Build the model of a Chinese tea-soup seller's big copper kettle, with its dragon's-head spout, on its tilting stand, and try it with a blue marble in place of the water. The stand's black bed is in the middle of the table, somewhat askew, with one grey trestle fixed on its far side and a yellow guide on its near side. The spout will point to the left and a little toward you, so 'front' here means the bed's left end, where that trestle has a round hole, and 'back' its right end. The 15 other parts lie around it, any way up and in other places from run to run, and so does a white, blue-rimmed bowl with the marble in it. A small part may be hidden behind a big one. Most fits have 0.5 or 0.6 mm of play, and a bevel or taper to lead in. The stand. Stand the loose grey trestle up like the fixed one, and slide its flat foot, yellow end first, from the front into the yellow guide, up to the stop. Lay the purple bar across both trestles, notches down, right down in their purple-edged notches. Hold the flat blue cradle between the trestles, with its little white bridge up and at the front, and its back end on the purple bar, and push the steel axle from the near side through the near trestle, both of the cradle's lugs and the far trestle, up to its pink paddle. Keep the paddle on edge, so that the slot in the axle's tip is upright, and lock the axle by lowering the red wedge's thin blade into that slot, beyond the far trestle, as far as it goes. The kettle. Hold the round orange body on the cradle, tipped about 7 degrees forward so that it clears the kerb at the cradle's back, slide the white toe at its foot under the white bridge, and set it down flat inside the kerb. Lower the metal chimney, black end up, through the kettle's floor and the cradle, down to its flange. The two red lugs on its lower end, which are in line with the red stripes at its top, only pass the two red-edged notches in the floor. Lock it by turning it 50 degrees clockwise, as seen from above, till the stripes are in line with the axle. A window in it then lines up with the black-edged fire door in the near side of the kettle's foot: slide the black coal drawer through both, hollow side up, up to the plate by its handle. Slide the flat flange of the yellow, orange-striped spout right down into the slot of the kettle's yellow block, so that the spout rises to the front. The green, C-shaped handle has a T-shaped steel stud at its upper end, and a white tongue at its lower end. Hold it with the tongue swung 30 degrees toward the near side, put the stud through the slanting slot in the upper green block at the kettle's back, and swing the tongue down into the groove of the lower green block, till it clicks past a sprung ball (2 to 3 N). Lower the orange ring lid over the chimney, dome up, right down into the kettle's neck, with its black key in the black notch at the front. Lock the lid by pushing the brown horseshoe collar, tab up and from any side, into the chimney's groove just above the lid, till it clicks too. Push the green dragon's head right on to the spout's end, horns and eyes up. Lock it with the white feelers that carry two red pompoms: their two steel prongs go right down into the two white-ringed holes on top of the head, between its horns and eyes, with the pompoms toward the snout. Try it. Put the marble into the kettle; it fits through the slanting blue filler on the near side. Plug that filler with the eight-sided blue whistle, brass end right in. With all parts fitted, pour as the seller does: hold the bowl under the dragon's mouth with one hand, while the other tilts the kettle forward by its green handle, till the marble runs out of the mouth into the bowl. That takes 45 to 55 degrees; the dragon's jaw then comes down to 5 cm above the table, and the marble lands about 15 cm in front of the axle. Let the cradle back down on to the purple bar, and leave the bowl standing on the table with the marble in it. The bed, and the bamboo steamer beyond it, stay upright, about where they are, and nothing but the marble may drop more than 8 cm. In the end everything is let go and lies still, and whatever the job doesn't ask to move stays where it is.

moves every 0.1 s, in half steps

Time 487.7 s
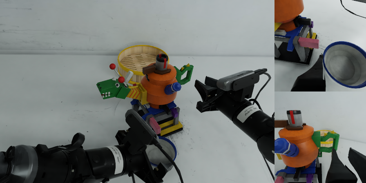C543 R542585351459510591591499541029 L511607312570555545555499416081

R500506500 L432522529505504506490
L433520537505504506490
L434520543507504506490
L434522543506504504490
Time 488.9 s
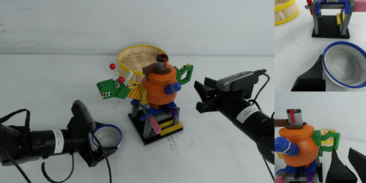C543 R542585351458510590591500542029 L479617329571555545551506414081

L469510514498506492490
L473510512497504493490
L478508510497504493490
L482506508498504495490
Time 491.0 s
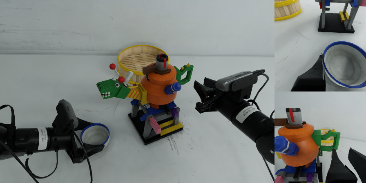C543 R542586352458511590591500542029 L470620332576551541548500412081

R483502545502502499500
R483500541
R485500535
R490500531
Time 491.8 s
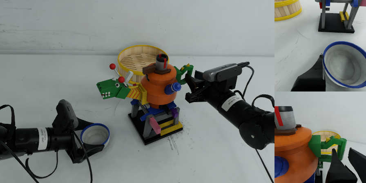C543 R538587361458510590591500542029 L470620332576551541548500412081

R495500518
R495500518
R496498515
R498498510
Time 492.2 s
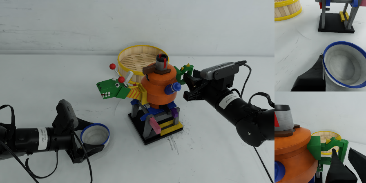C543 R537587363458510590591500542029 L470620332576551541548500412081

R499498507
R500498504
R500498504
R500498504
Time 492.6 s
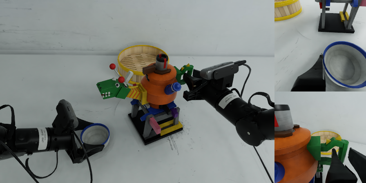C543 R537587363459510590591500542029 L470620332576551541548500412081

R500498504
R500498504
hold
hold
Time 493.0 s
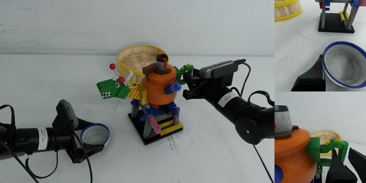C543 R537587364459510591591499541029 L470620332576551541548500412081

hold
hold
R500500500500500500477
R500500500500500500477
R500500500500500500490
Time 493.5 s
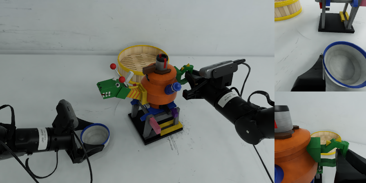C543 R537587364459510591591499541013 L470620332576551541548500412081

R502500499500500500493
R502500499500500500493
R502500499500500500493
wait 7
R495492498503500497504
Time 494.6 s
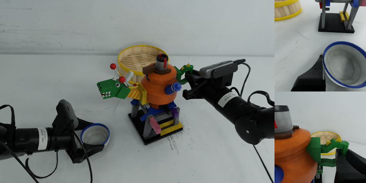C543 R537587364459510591591499541013 L470620332576551541548500412081

R491486495505502491500
R483472492511502480500
R477460488513500470500
R467450485518500463500
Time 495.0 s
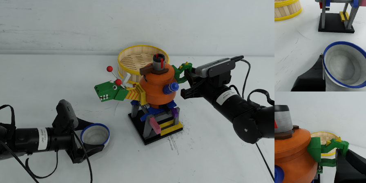C543 R536584363461511592591492540013 L470620332576551541548500412081

R461444483520500458500
R456446481519500456500
R453448480519500456500
R453454480520498458500
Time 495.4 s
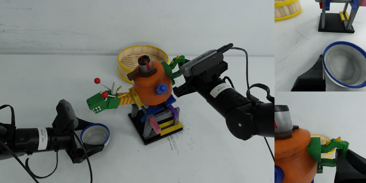C543 R529575360464509593586465537013 L470620332576551541548500412081

R452458478520500458500
R450462477518500459500
R450466477517500459500
R464478484511500471500
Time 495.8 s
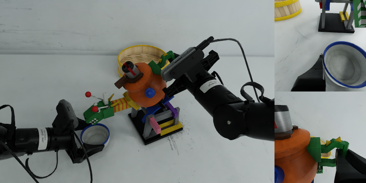C543 R522570357465507593577445533013 L470620332576551541548500412081

R469484485509500476500
R472486486508500479500
R477488488507500481500
R480490489506500484500
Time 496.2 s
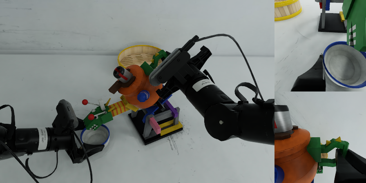C543 R516567354465506594568433530013 L470620332576551541548500412081

R483492492505500487500
R483494492505502487500
R489494494504502489500
R489494496505502491500
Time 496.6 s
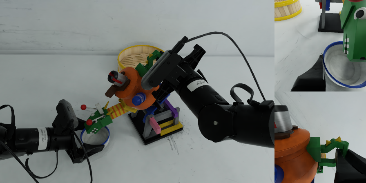C543 R513566353465506594562427528014 L470620332576551541548500412081

R489496496503502492500
R489496496503502492500
R495496498502502495500
hold
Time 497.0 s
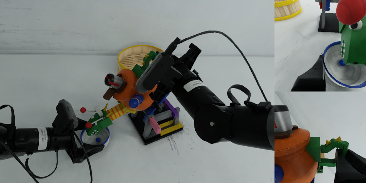C543 R511566352465506593558423527014 L470620332576551541548500412081

hold
R503500503
R503500503
hold
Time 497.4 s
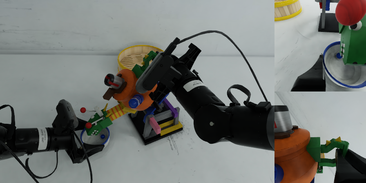C543 R511566352465506593558423527014 L470620332576551541548500412081

hold
hold
hold
hold
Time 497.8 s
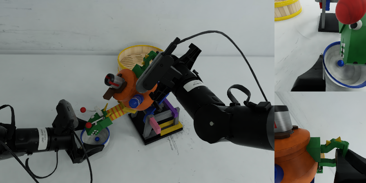C543 R511566352465506594559423527014 L470620332576551541548500412081

hold
hold
hold
hold
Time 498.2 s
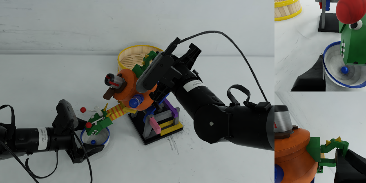C543 R511566352465506594559424527014 L470620332576551541548500412081

hold
hold
hold
hold
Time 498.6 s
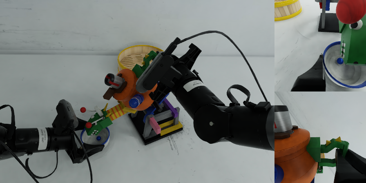C543 R511566352465506594559424527014 L470620332576551541548500412081

hold
hold
hold
hold
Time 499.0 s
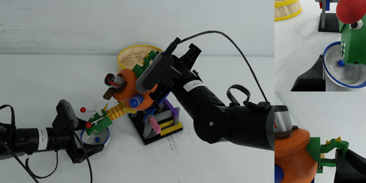C543 R511566352465506594559424527014 L470620332576551541548500412081

hold
hold
hold
R511502506497500508500
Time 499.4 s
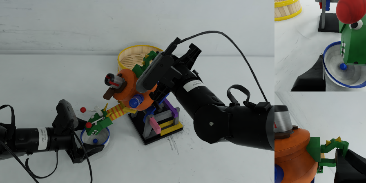C543 R511566352465506594559424527014 L470620332576551541548500412081

R523504512494500516500
R536512516489500525500
R544516519485498531500
R549522520483498534500
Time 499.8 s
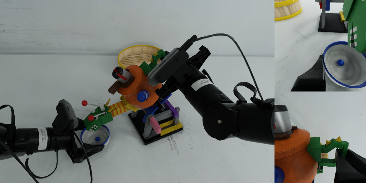C543 R517568355466507594571436530014 L470620332576551541548500412081

R549526520484498536500
R546530519484496536500
R545532517485496535500
R542534516485496535500
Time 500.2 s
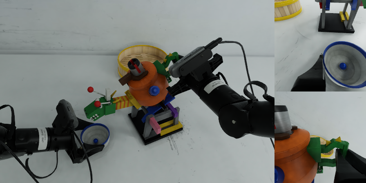C543 R526573359464509593583458536014 L470620332576551541548500412081

R538536516485496535500
R535538515485496535500
R532538512488496532500
R520526506492496521500
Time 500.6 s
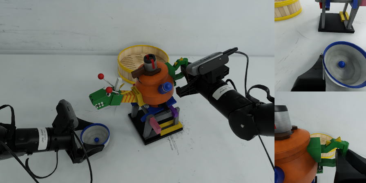C543 R532579362463510592590479539014 L470620332576551541548500412081

R512520503494496516500
R510516502497496512500
R510516502497496512500
R507512501498496510500
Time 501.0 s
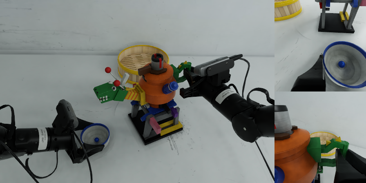C543 R535584364461511592592493540014 L470620332576551541548500412081

R504508500499496507500
R504506498501496506500
R504506498501496506500
R504508498501498506500
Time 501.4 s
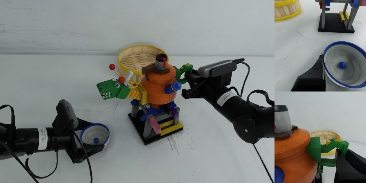C543 R536587364460511591592499540014 L470620332576551541548500412081

R502506499500498504500
R501504497
R501504497
R501504497
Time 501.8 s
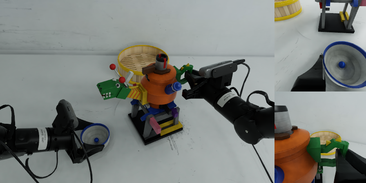C543 R537587364459510591591500541014 L470620332576551541548500412081

R501504497
hold
R501502497
hold
R501504497
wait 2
R499502498500500500514 L499506498
R497502497500498500510 L500512500
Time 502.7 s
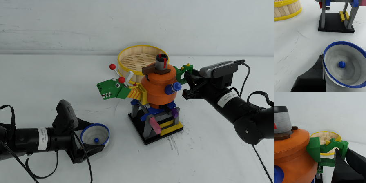C543 R537587364459510591591501541021 L470620332576551541548500412081

R497502499 L500514500
R496500500 L500514500
R502500486 L499508503
R507498473 L499506503
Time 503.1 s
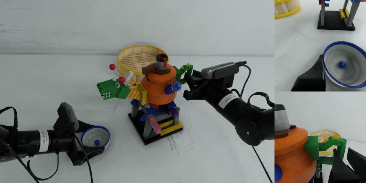C543 R538588363459511591591503541024 L470622332576551541547500412081

R513494461 L498506501
R517484455 L498504501
R516478453 L498504501500498500520
R517478450 L498504501500498500520
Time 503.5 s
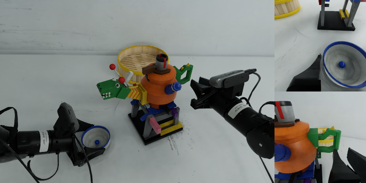C543 R541589356459512591591502541024 L470622332576550541547500412093

R509480467 L498504501500498500512
R501482484
R498484495 L488496492
R496486495 L478488486
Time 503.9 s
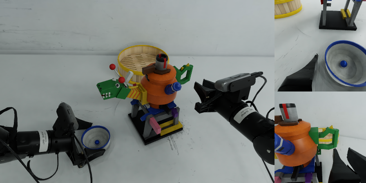C543 R542588353459511591591502541024 L469623333575550542549501413099

R496486495 L468480477
R497484497 L467474471
R497488497 L468472468
R497494497 L471476471
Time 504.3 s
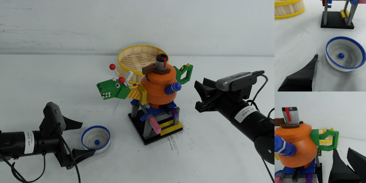C543 R542587353459510591591502541024 L463619330575550543549501413099

R497496499 L477480473
L488486479
L492488482
L492488482
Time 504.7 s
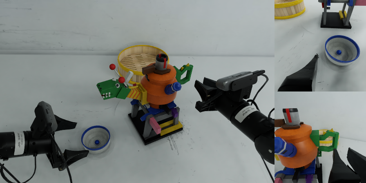C543 R542586353459510591591502541024 L460617328575550543549501413099

L490488483
L490488483
L490490483
L492490482
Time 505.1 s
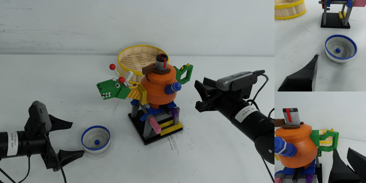C543 R542586353459510591591501541024 L458615327575550543549501413099

L495492485
L500496487
L503498488
L504498489
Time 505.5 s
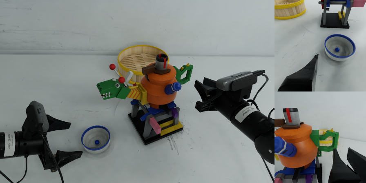C543 R542586353459510591591501541024 L457615326575550543549501413099

L504498489
L502496490
L503498492
L502498495
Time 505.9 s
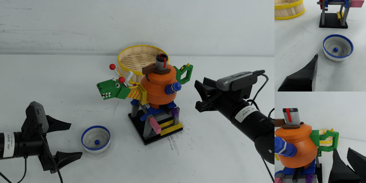C543 R542586353459510591591501541024 L457614326576550542548501412099

hold
hold
hold
hold
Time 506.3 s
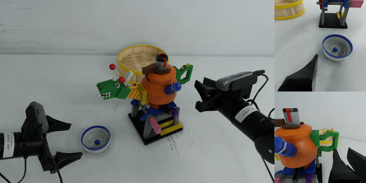C543 R542586353459510591591501541024 L457614325576550542548501412099

hold
hold
hold
hold
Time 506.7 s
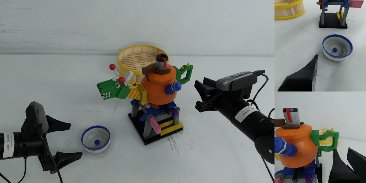C543 R542586353459510591591501541024 L457614325576550542548501412099

hold
hold
hold
hold
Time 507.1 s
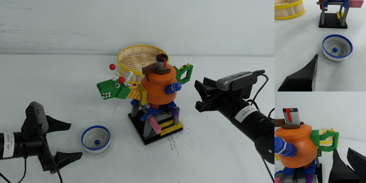C543 R542586353459510591591501541024 L457614325576550542548501412099

hold
hold
hold
hold
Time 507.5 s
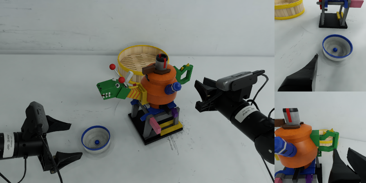C543 R542586353459510591591501541024 L457614325576550542548501412099

done
